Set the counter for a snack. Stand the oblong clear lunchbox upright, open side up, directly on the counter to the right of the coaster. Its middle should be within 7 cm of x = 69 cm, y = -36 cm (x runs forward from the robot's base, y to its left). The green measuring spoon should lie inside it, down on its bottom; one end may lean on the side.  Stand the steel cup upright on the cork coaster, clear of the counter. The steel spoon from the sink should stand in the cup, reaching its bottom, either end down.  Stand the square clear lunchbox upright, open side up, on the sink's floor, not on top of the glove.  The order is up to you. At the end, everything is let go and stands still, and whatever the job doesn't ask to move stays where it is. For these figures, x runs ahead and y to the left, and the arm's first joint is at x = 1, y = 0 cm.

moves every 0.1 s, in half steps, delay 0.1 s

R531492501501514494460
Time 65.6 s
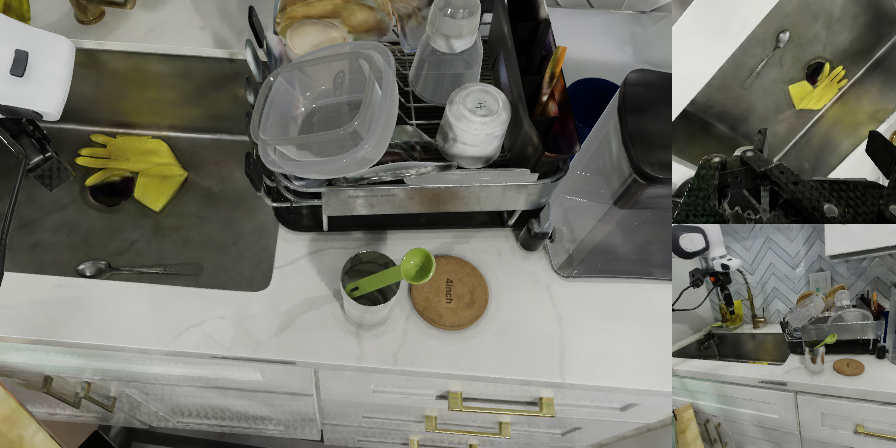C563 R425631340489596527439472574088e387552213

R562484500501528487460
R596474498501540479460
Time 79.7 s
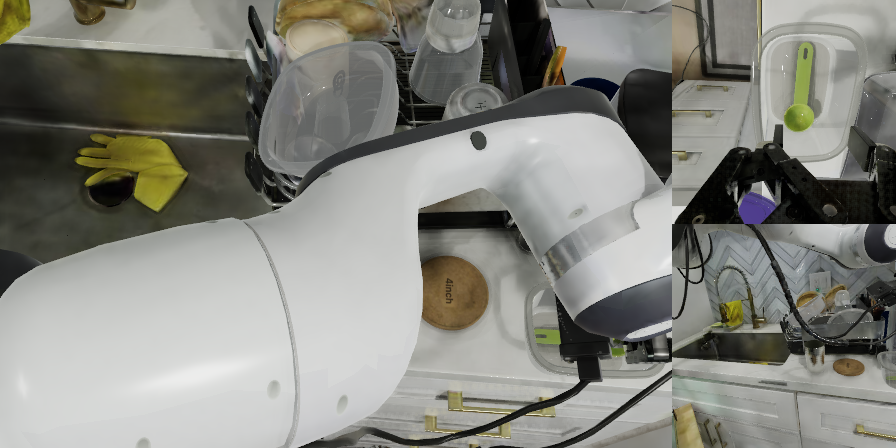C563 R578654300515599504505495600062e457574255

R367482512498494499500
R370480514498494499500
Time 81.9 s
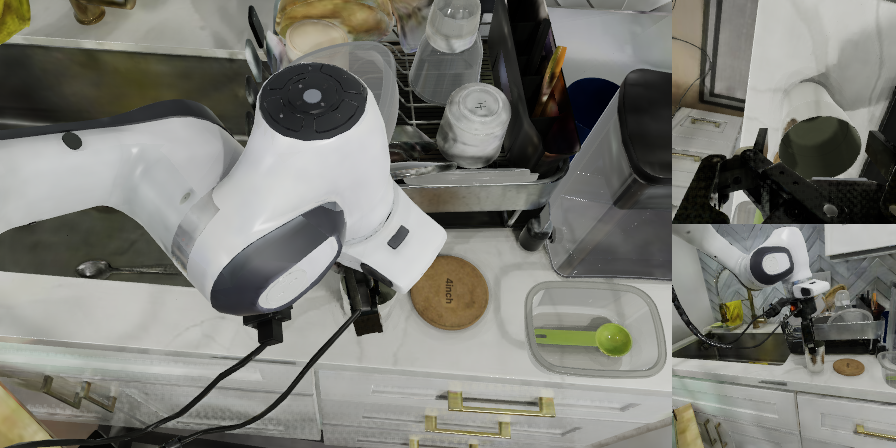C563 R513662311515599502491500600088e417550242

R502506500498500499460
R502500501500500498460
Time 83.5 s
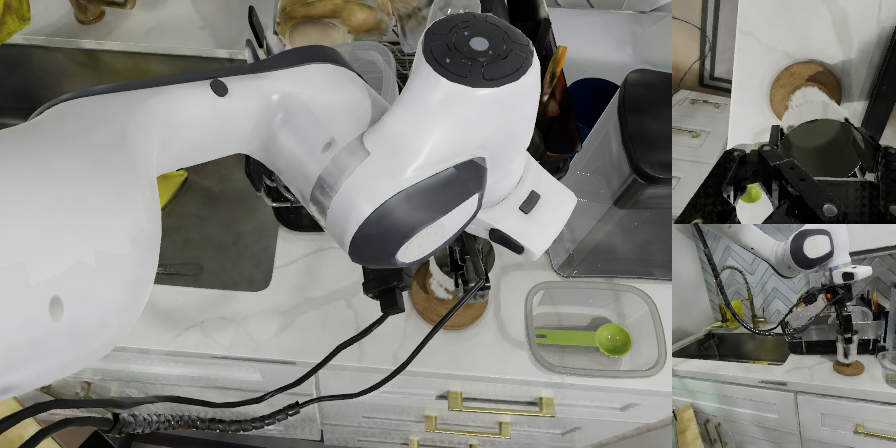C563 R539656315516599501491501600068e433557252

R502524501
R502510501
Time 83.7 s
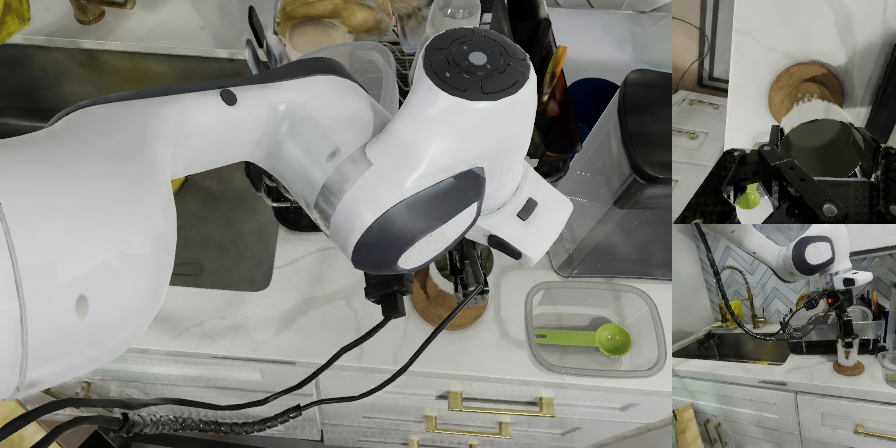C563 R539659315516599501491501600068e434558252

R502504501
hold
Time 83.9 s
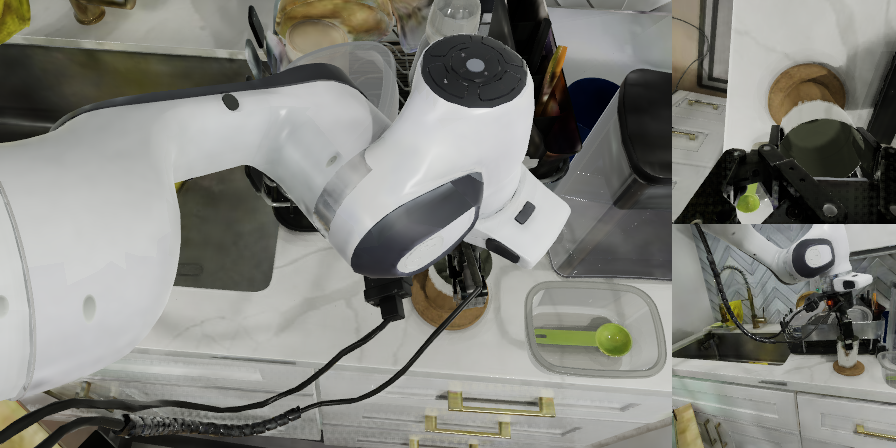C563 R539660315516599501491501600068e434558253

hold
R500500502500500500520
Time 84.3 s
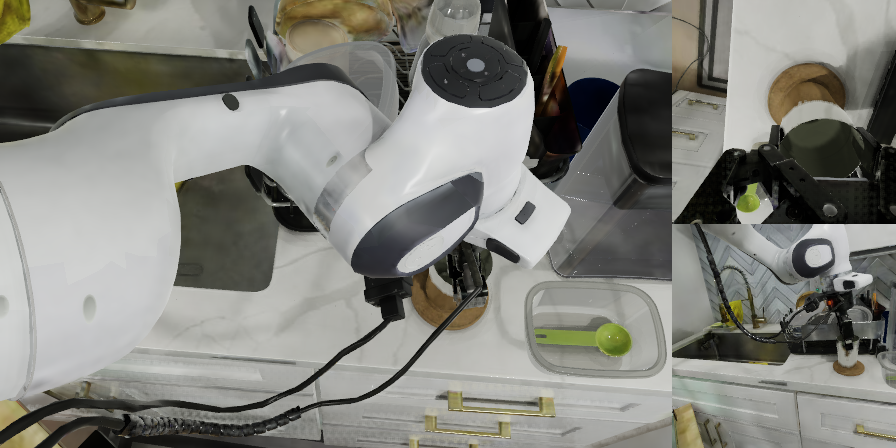C563 R539660316516599501491501600071e434558253

R500500502500500500513
R494470499
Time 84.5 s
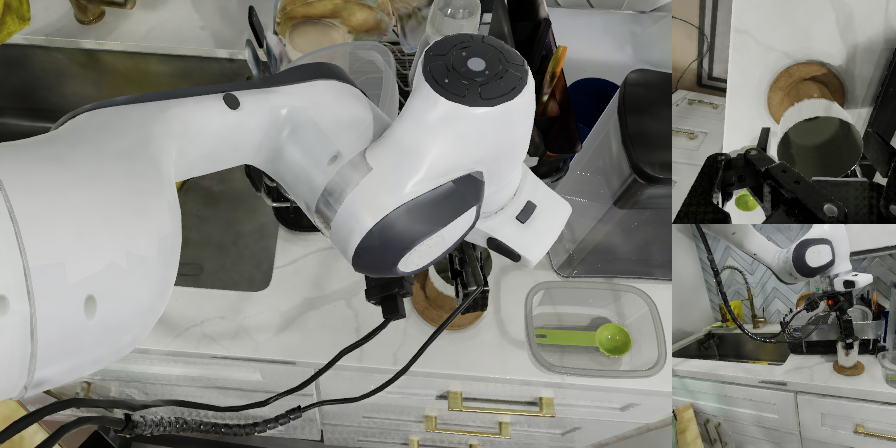C563 R540660316516599501491501600086e434558253

R489438498
R460404497505502495460
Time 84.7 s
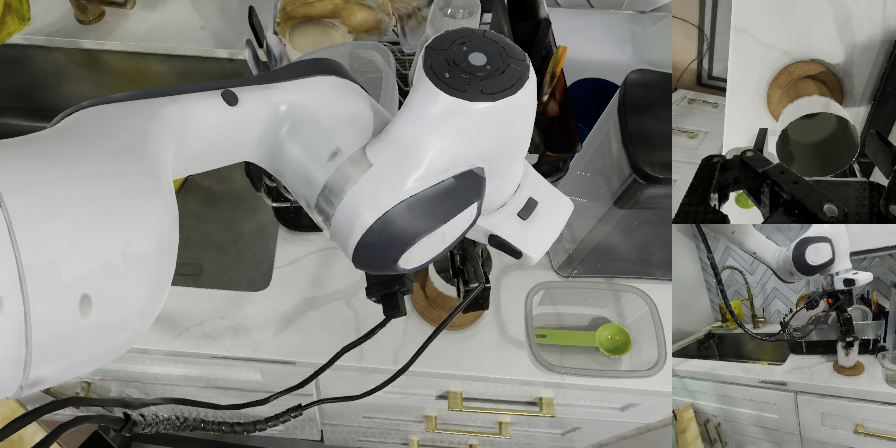C563 R539656316516599501491500600088e433557252

R438398498510506489460
R411412496516510482460
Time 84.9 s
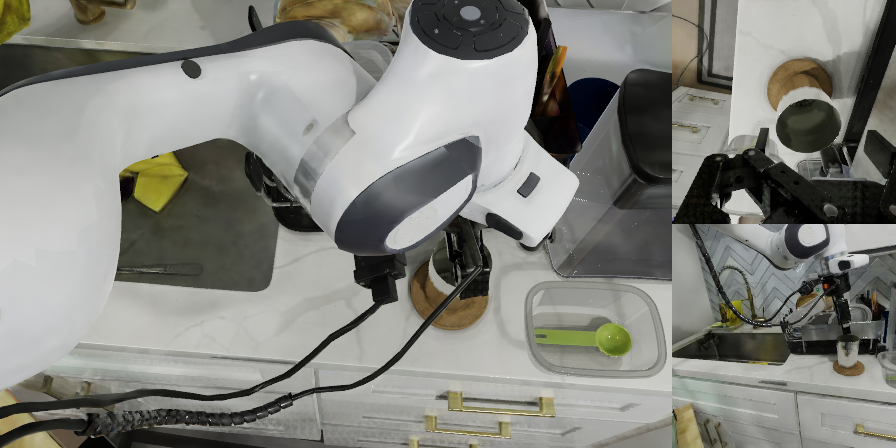C563 R535645316518598504492498600080e427554248

R405424495517514476461
R395442506519514475471
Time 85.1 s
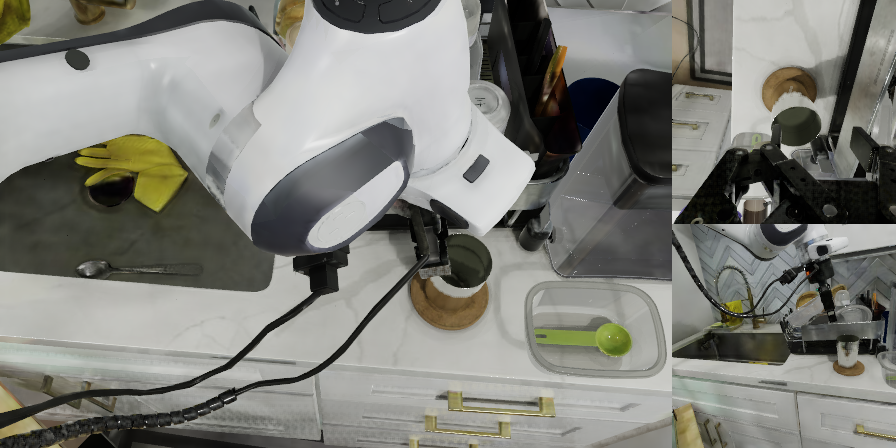C563 R526635316526596509496492600061e415550240

R391446517519514475481
R393462535517512477490
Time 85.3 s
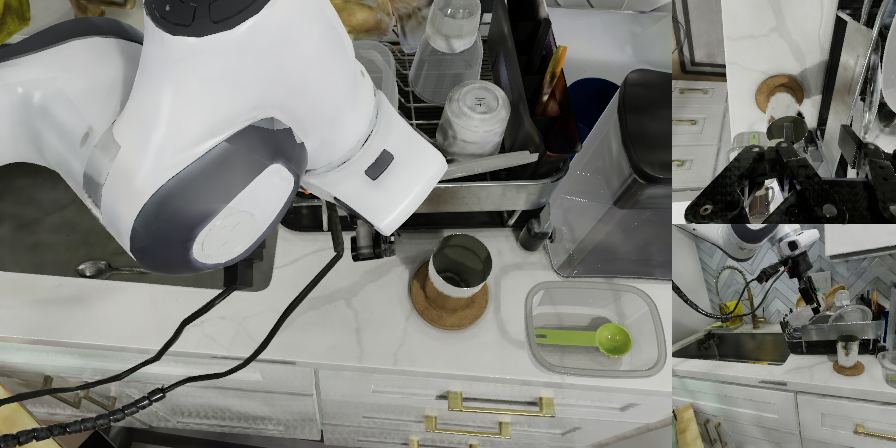C563 R512627319537592516501482598036e401548231

R393478545515512478500
R407494552512510483500
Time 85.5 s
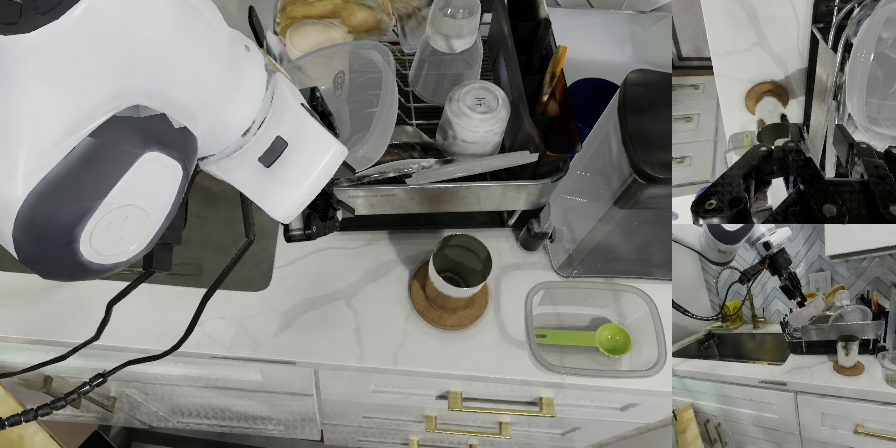C563 R500624324544587520504476597036e392549226

R424498544511510485500
R453498529506508490500
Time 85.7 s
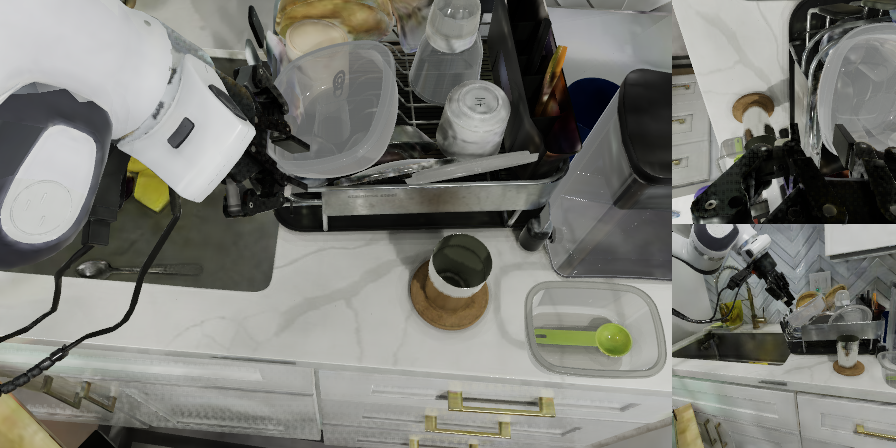C563 R491624330549584522506472596036e387550225

R469498517502504491500
R490498502
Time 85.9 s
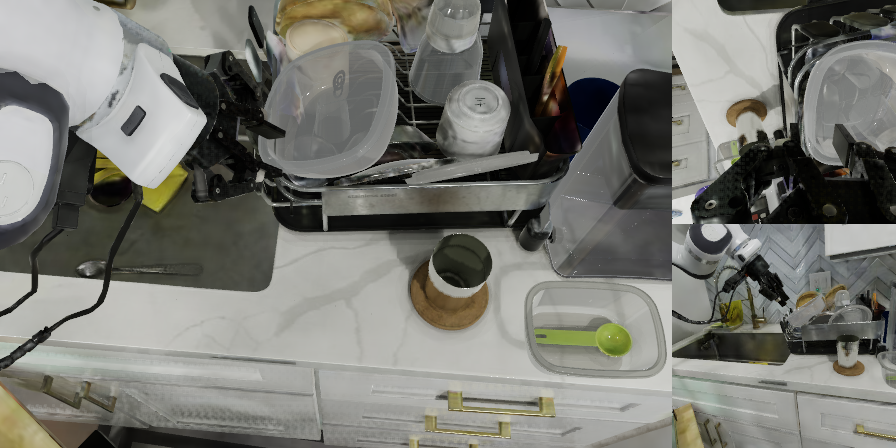C563 R488623332552583522506471595036e385550225

hold
R503500495
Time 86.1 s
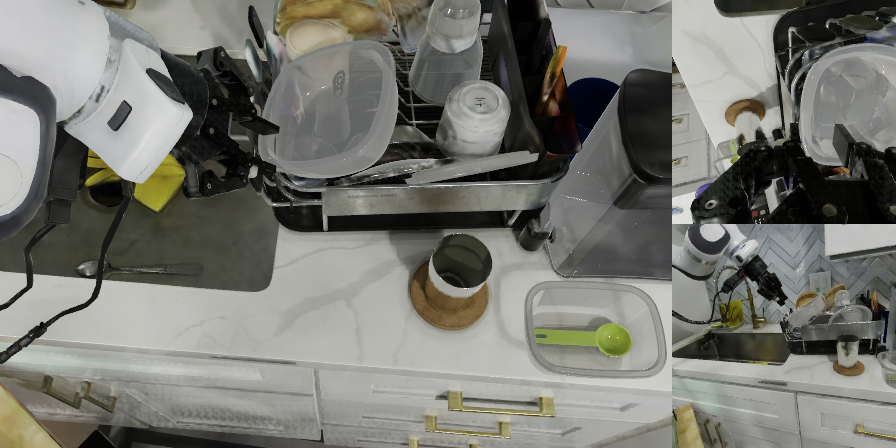C563 R487623332552582522506470595036e384550225

hold
hold
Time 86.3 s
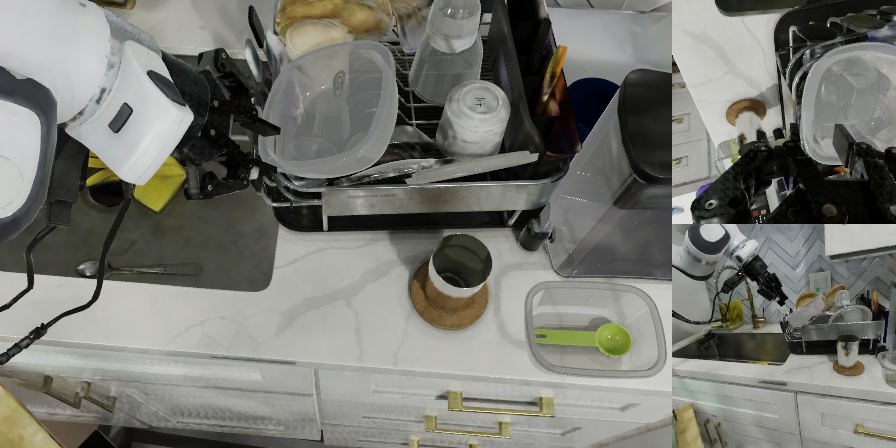C563 R488623332553582522506470595036e384550225

hold
R518526506500502502500
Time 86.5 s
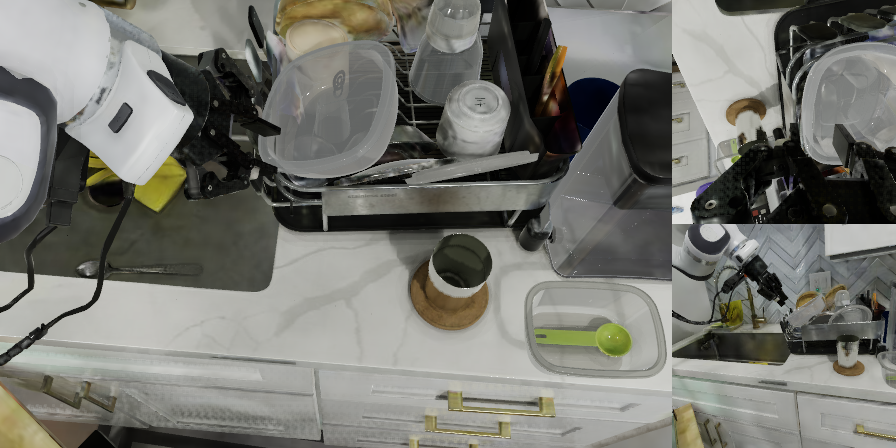C563 R488623332553582522506471595036e384550225

R536552514499502502500
R546564522
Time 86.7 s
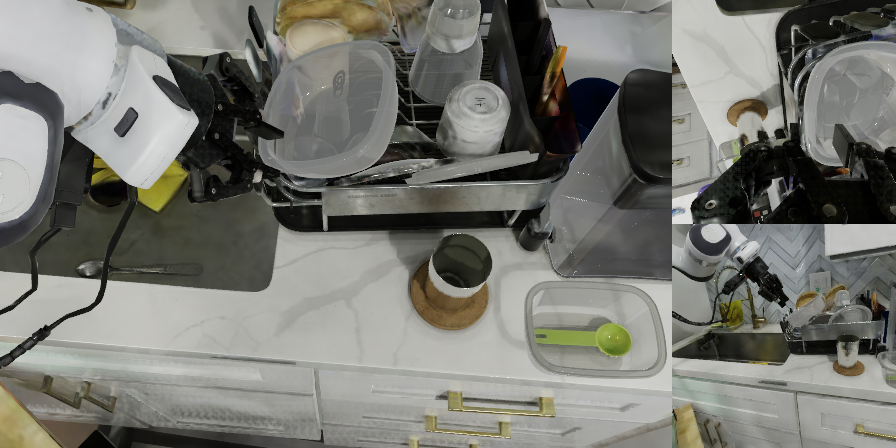C563 R489627332552583521507471595036e386550227

R542556523497500503500
R528536514
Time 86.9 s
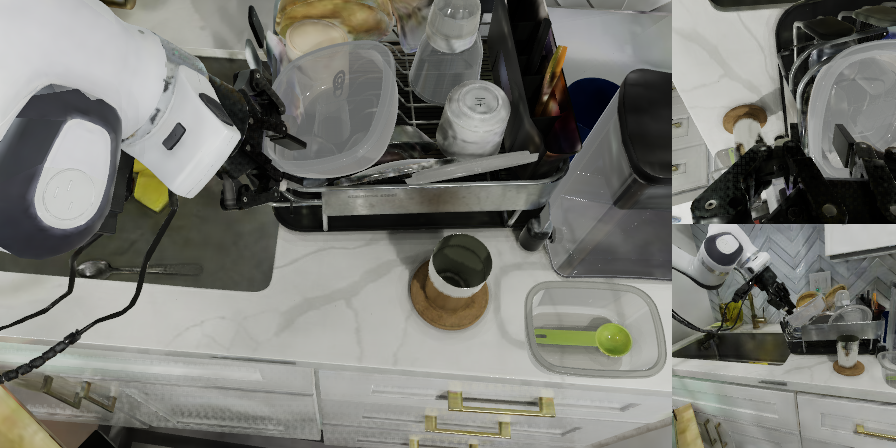C563 R494634334551583521507472596036e392549232

R521528512
R510514508501500498464
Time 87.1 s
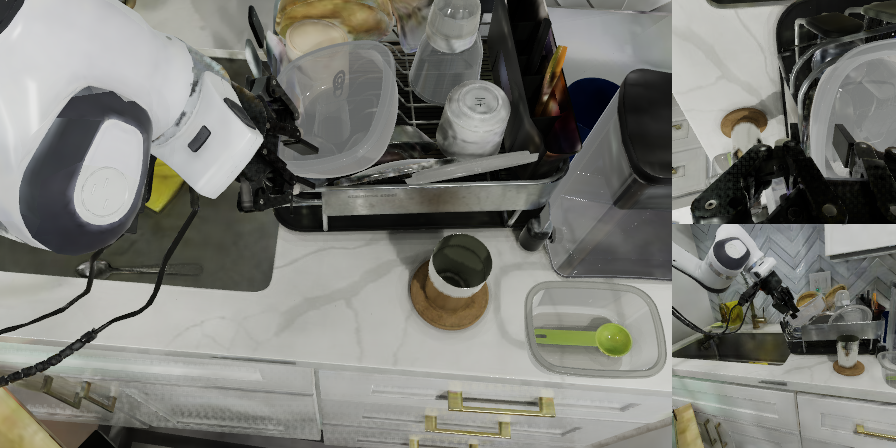C563 R497637336551584520508473596036e395549235

R503506503500500498464
R498500500500500500466
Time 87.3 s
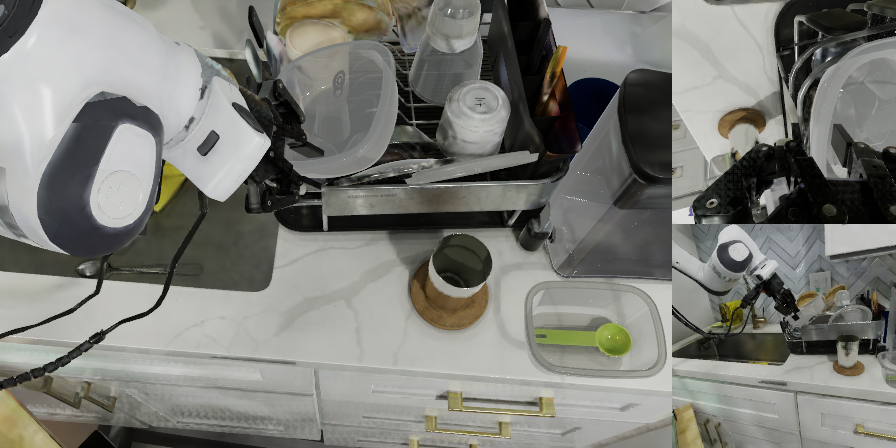C563 R498639336551583520507472596029e397548236

R500500500500502500476
R500498500500502500486
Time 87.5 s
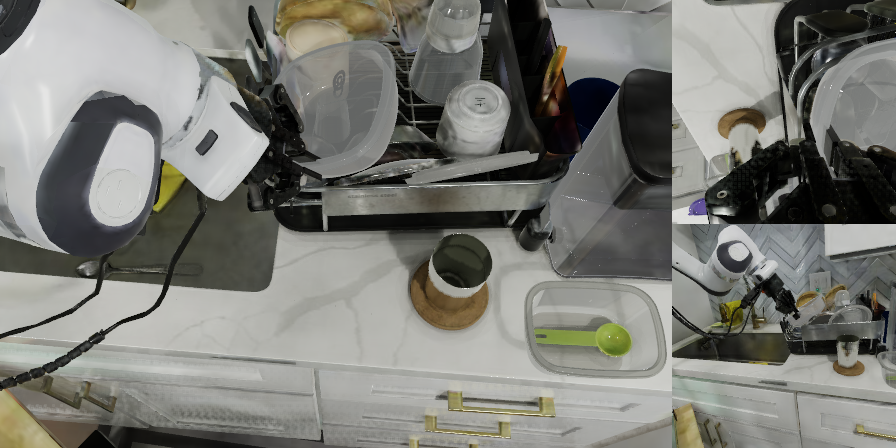C563 R498639336552583520507472596012e397548236

R500500500500500500490
R500500498500500500490
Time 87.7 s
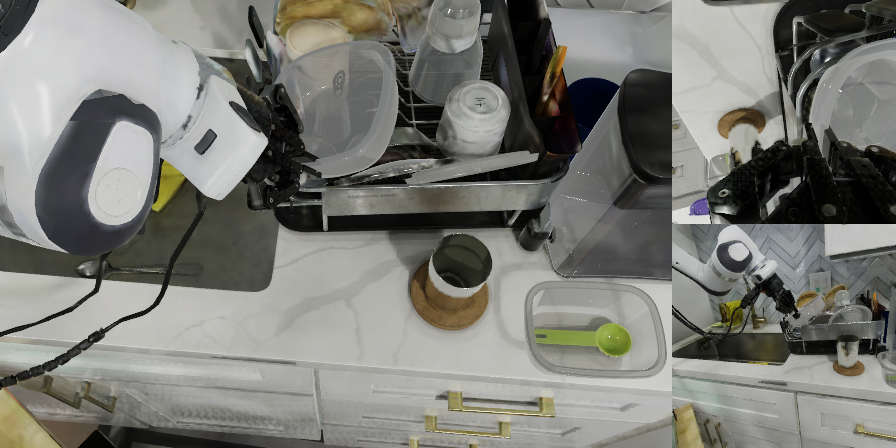C563 R498639336552583520508472596011e396549236

R500500500500500500490
R485472495
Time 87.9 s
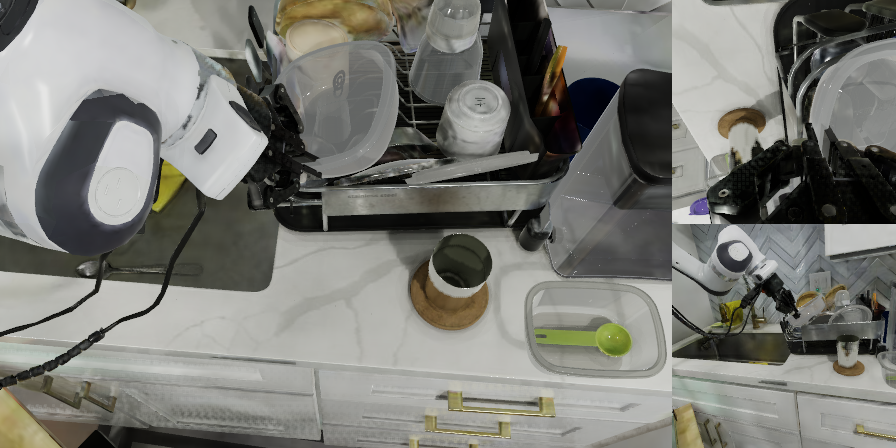C563 R498638336552583520508472596011e396549236

R467442491
R429418494497488505490
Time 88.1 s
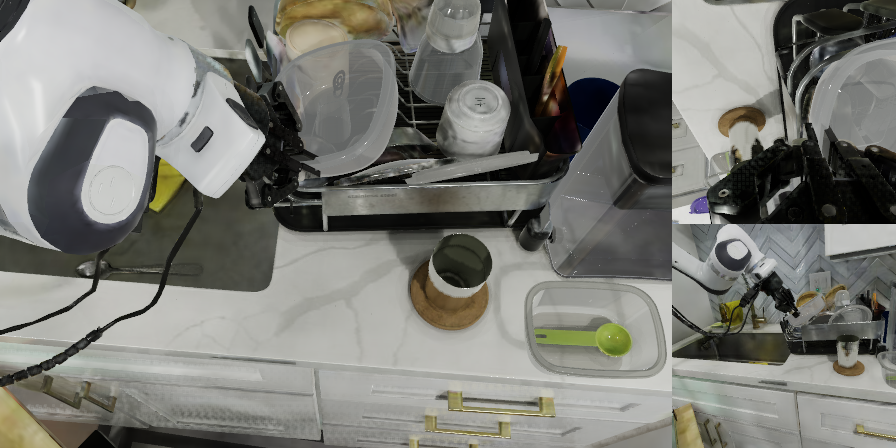C563 R495633336552583520508472596011e392549233

R406418501494476508490
R396452514491462512490
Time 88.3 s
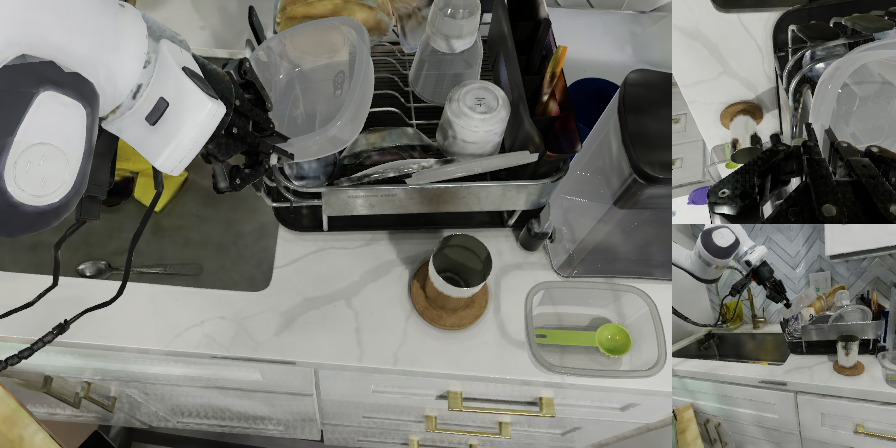C563 R485624336548585522499475597011e387550226

R396482522487450513490
R394506531488444517490
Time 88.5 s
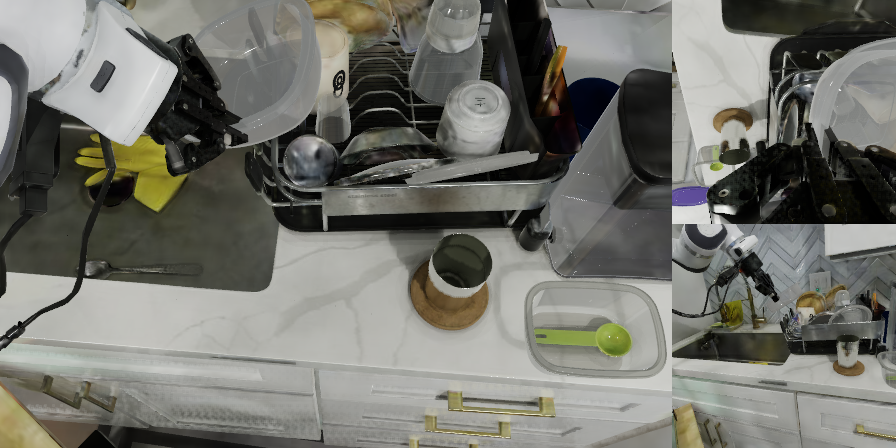C563 R474622338540588526482480596011e386550221

R394504529489446515490
R387512526487446515490
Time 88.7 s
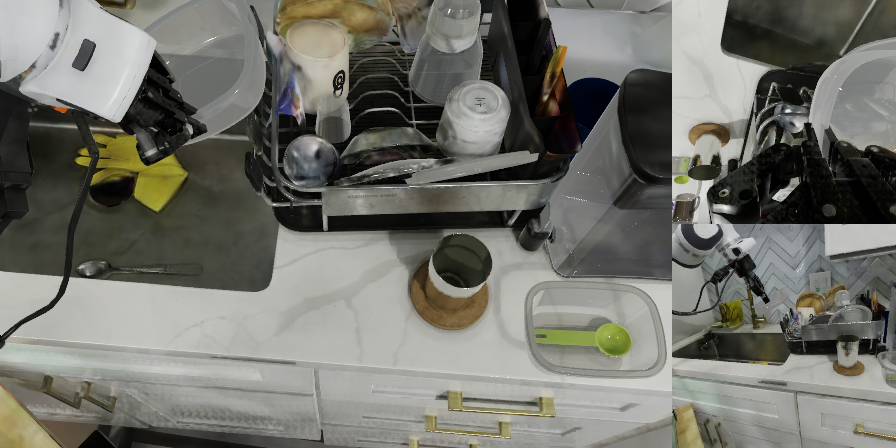C563 R466623341532590528468482593011e387550219

R383524525487446515490
R385542525489452515490
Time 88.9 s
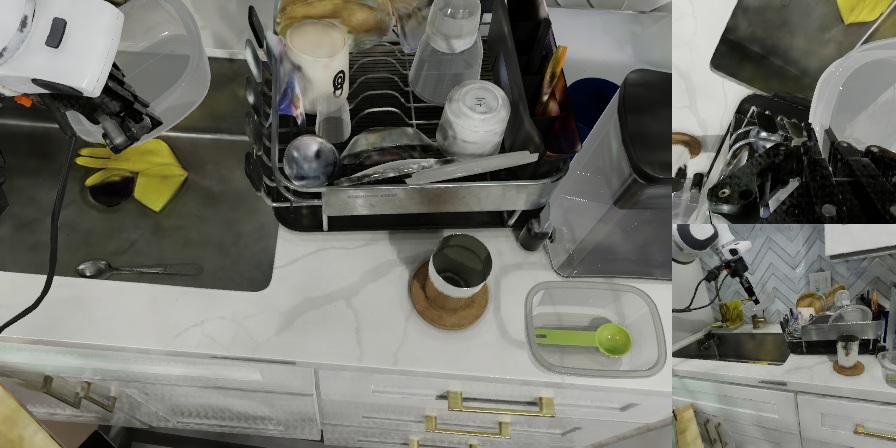C563 R453624343522593529450485585011e389550216

R388554524491456512490
R392566521490460511490
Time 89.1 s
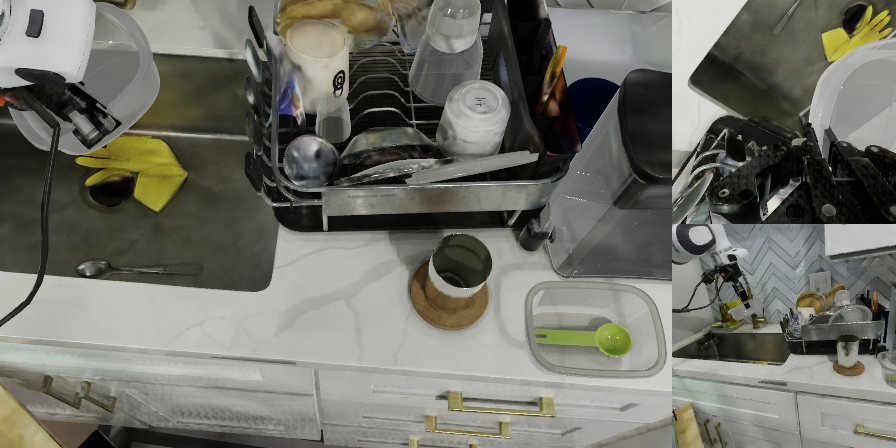C563 R438631346510596527433486573011e393550216

R394568521492464510490
R396572522492464510490
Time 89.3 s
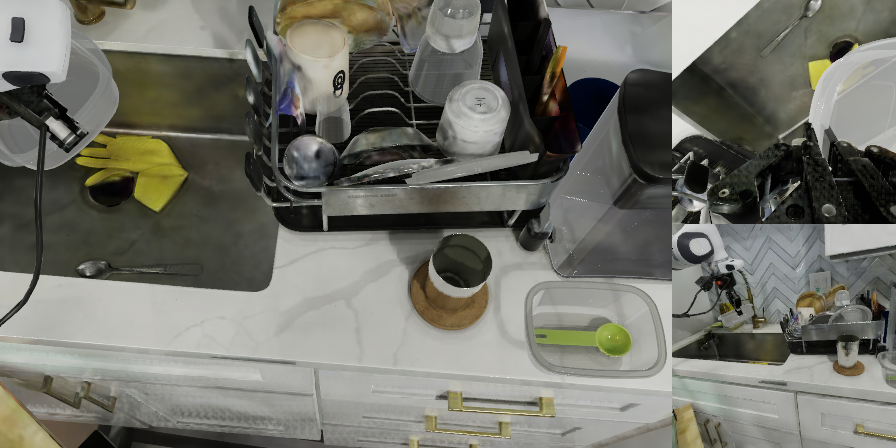C563 R426638347503597524424486563011e395549219

R394572522492464510490
R396570522492464510490
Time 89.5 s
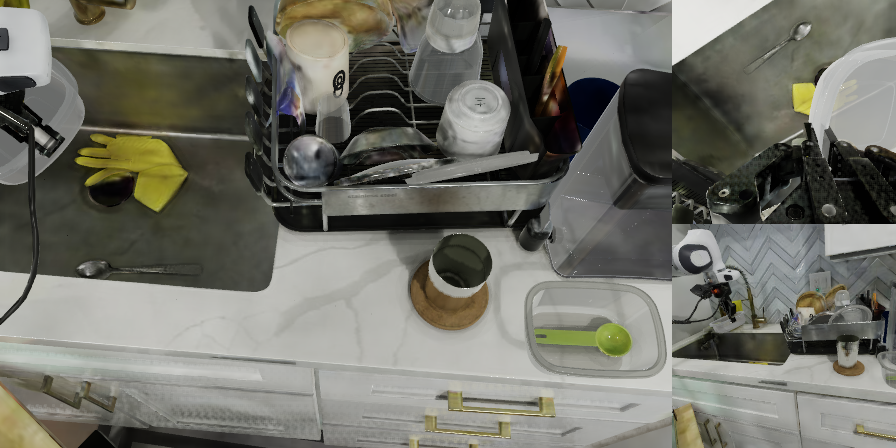C563 R415647349496598521416486552011e397549223

R394570522492464510490
R394570522492464510490
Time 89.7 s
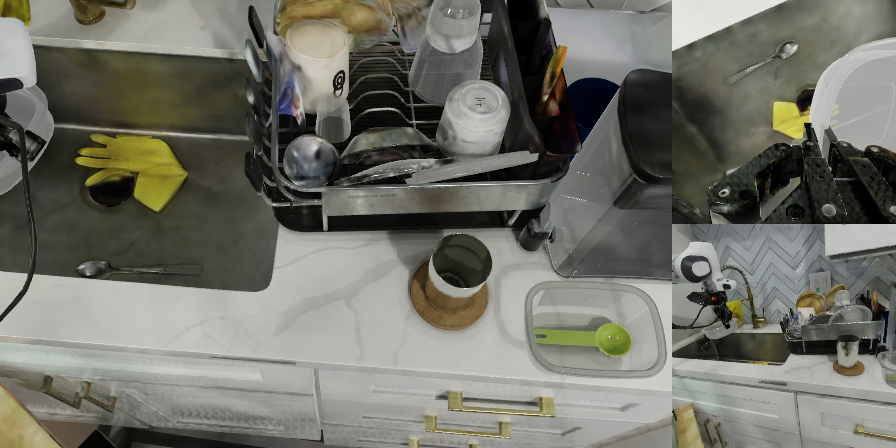C563 R406652350492598517411485543010e399548228

R394572522492464510490
R405580522492468510490
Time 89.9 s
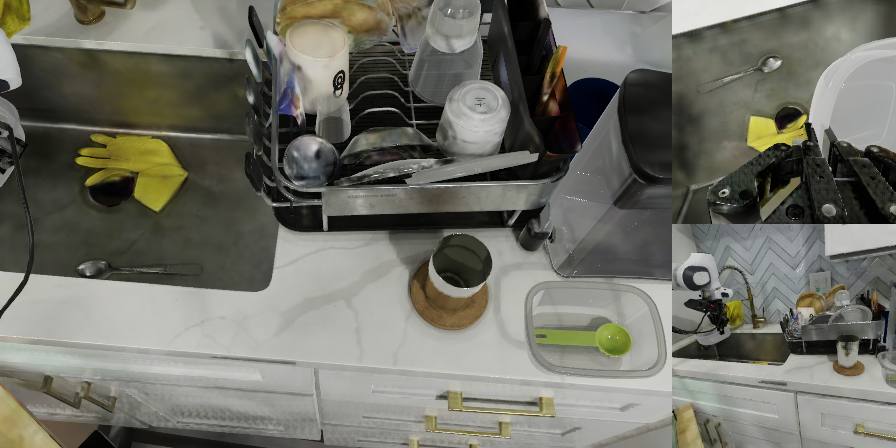C563 R395660352487598513406483531010e400548235

R412588520494472510490
R430604518496476507490
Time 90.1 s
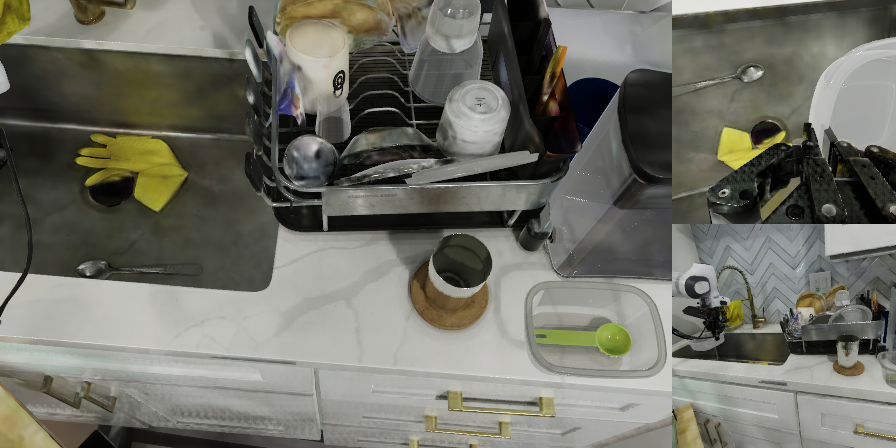C563 R385669354482598508404481520010e401549244

R440612516495480505490
R464620512497488505490
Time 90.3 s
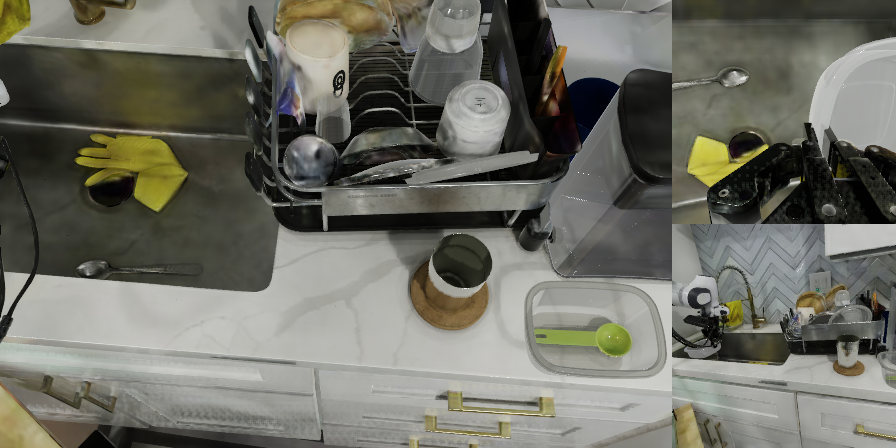C563 R378681355479598504403479512010e402552254

R478624511499494504490
R491626506
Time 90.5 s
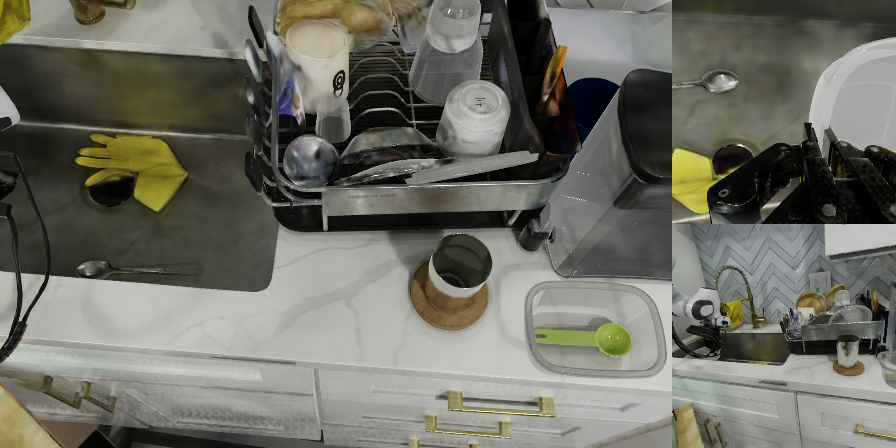C563 R375694355478598501403478509010e403556265

R493626506
R497610507
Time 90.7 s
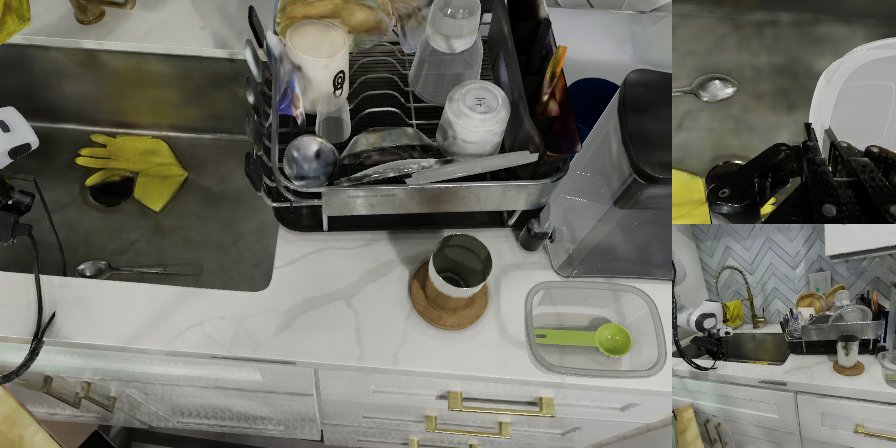C563 R374711355477597501403477508010e404563278

R499598506
R499566506
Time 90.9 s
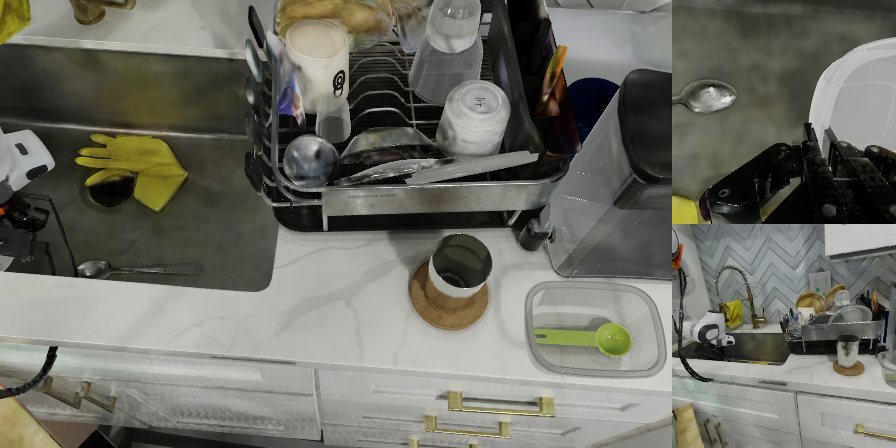C563 R374719355477597501403477508010e405568284

R497548505
R499532504
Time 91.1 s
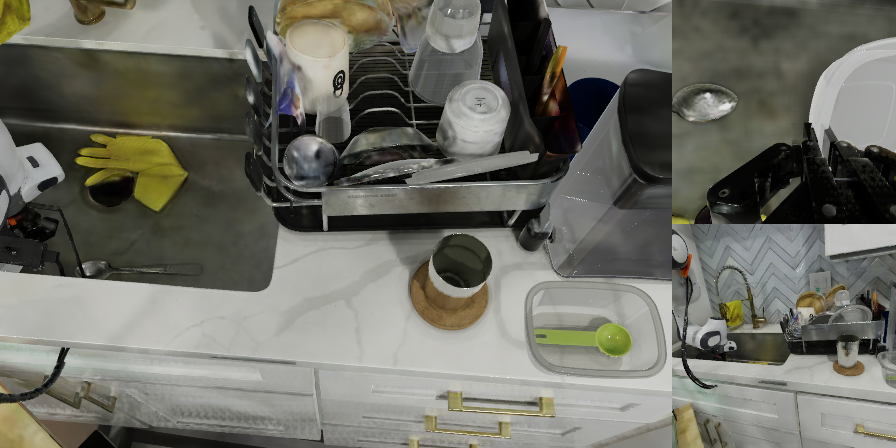C563 R374726355477597501403477508010e405572288

R499530504
R499518504
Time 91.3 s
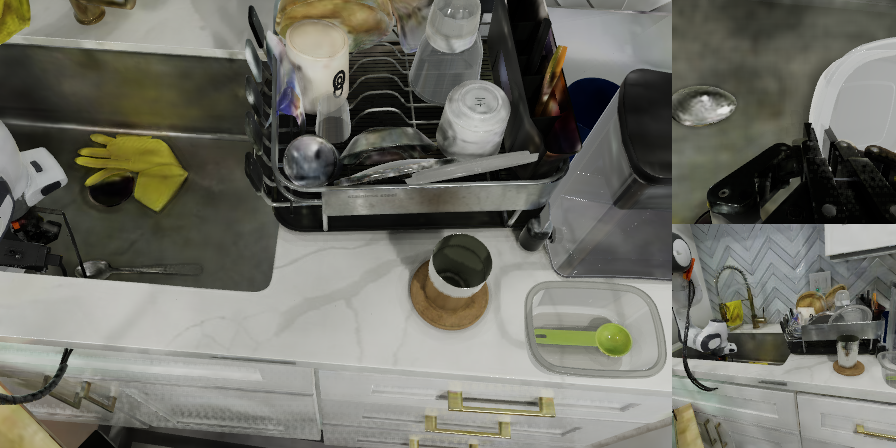C563 R374729356477597501403477508010e405574290

R499506502
hold
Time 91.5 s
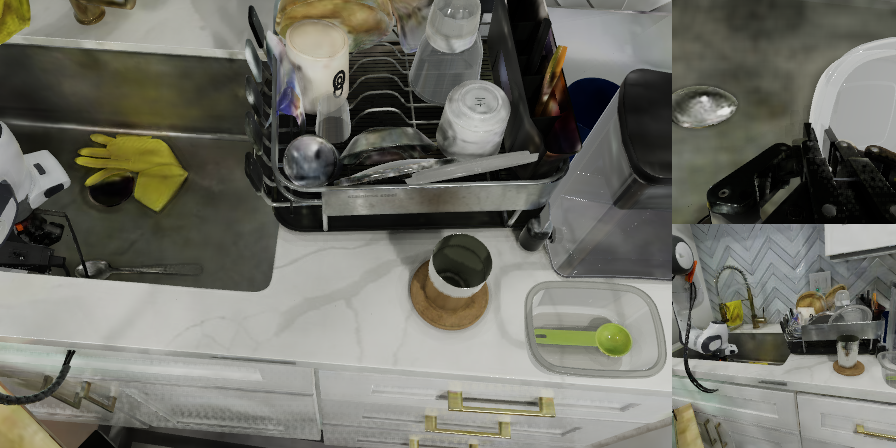C563 R374730356477597502403477508011e405575291

hold
R498502500501500498521
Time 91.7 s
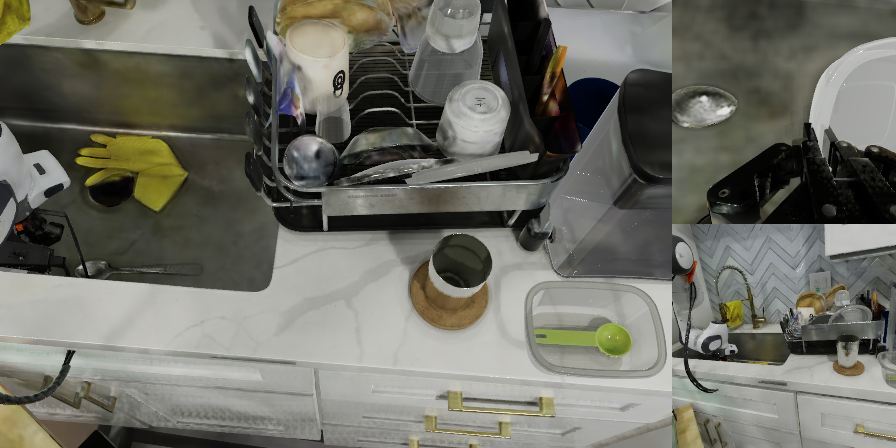C563 R374730356477597502403477508011e405575291

R498500500501500498521
R498502500500500500521
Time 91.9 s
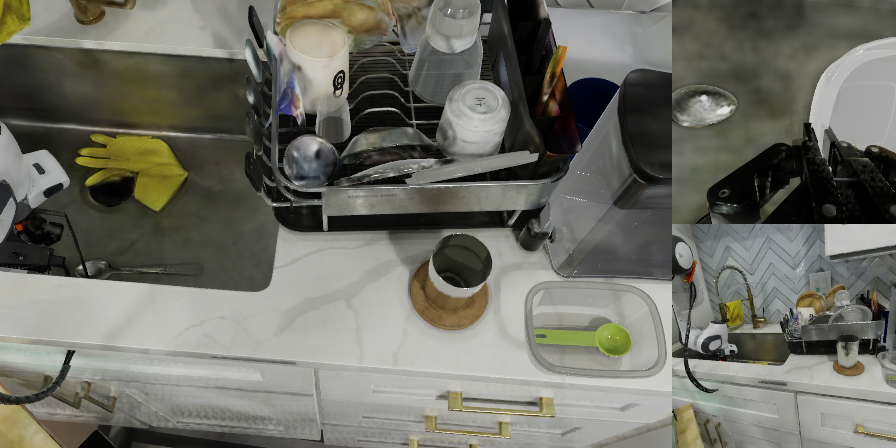C563 R374730356478597502403478508020e405575291

R502500501500500500512
R511472502
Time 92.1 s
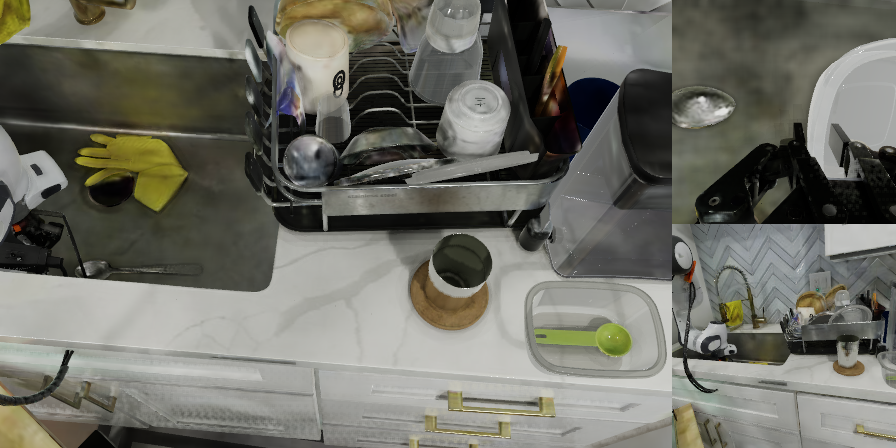C563 R374730356478597502403478508031e405575291

R512444499500502500500
R533442499494522499494
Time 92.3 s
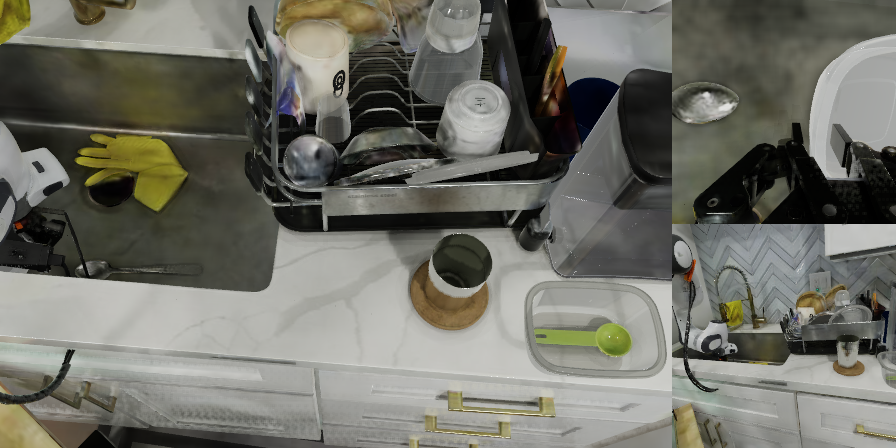C563 R375727357478598503403478508032e405573290

R547464499487540499494
R552498504487548499495
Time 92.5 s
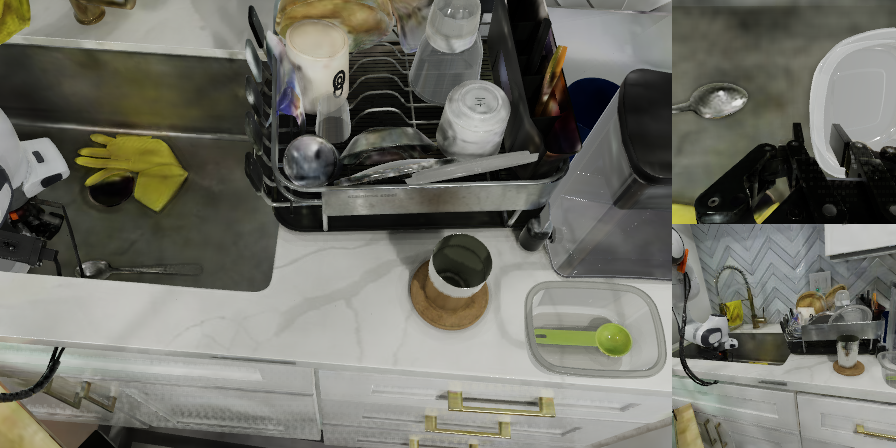C563 R379721356478598502404478520028e405569285

R549506507487552499500
R547508508485552499500
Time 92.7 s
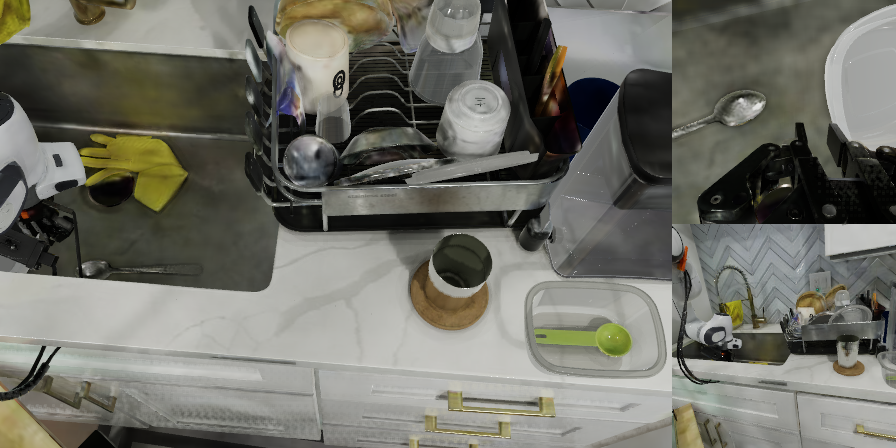C563 R385721357479598501410480539026e406569285

R549510507485552499500
R549510509487552499500
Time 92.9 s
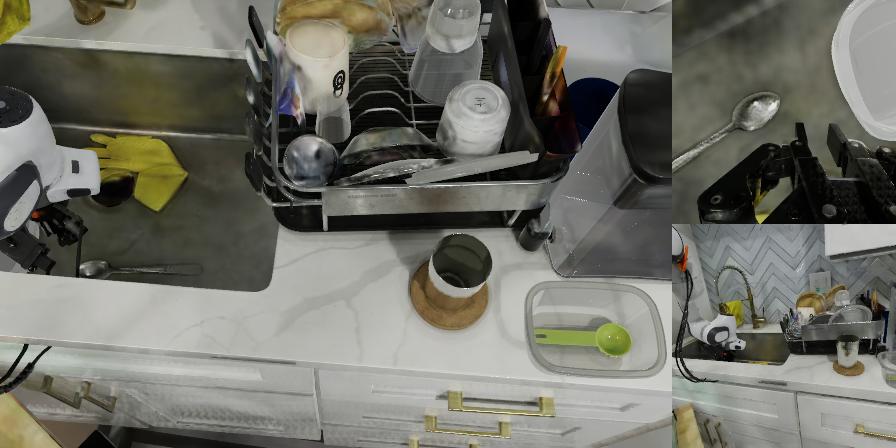C563 R391722357480598500420483558026e406569285

R549508507487550497500
R547508508485550499500
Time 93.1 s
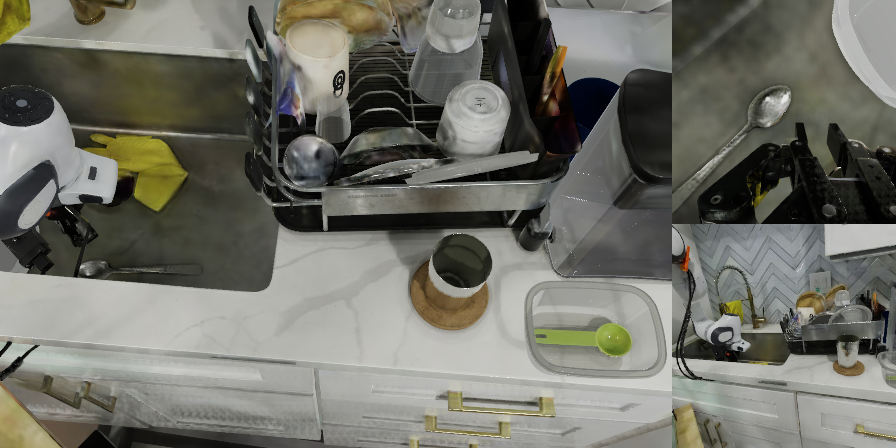C563 R398723358480598499437488577026e406570286

R549508507485552499500
R559514497485552499500
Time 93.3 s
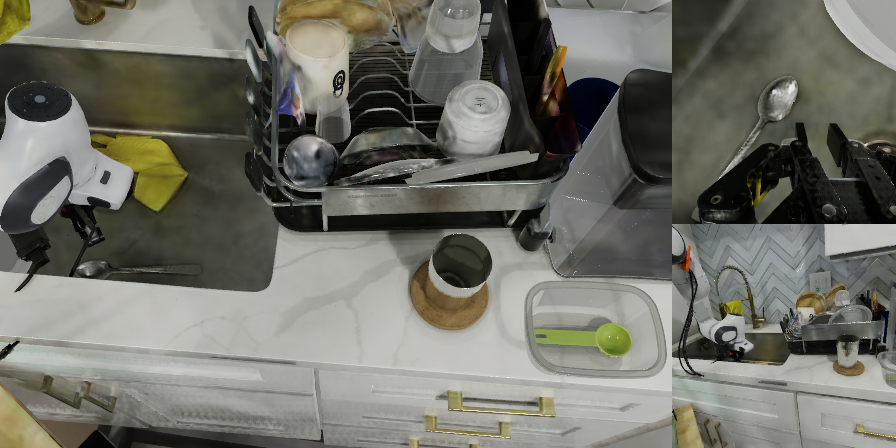C563 R401724358480598498449492586026e407571287

R561516488487552497500
R567520468487550499500
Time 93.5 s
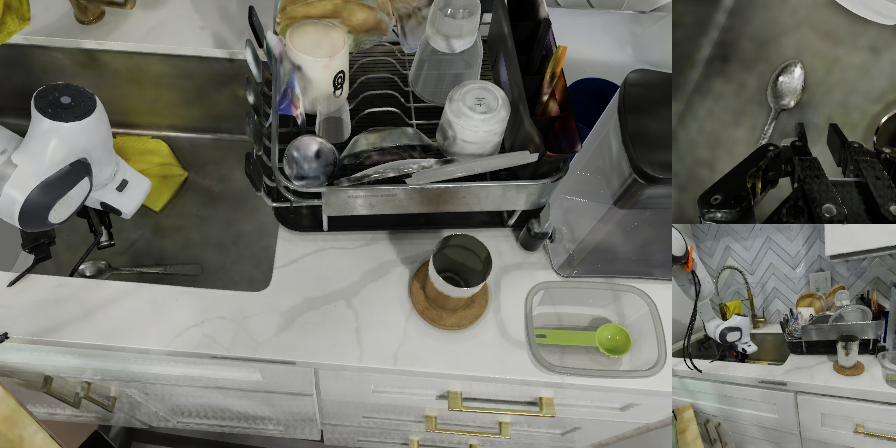C563 R408725357480598496468497595026e408572288

R573524452487546499500
R561532455492534500500
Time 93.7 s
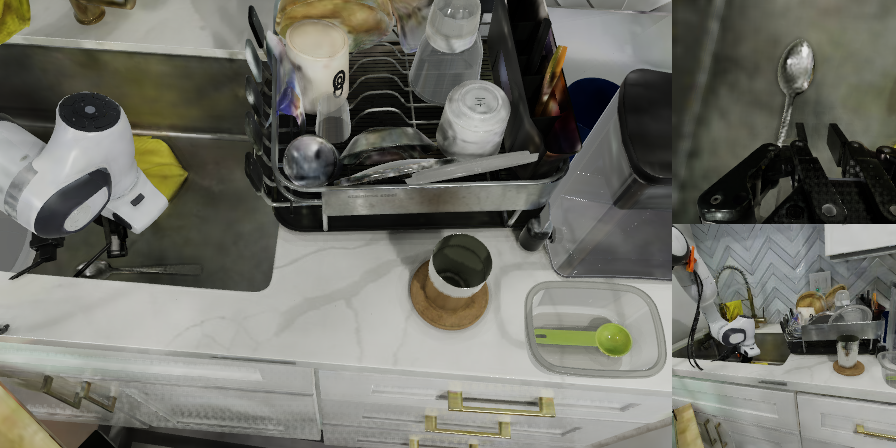C563 R418728352480598495491503599026e410572289

R543536474496520499500
R515536492500508500500
